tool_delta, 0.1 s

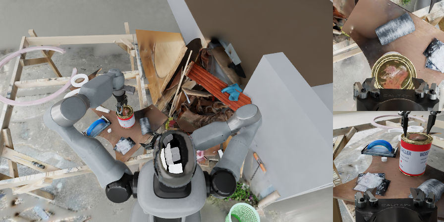R -112 1109 514, -75 52 41, 48 0 88, 76. L -237 1048 675, 0 100 1, -20 1 -98, 81. Camera 1190, 2 84 54, 100 -2 0

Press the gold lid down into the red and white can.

R500500500500500500499 L500500497500500499507
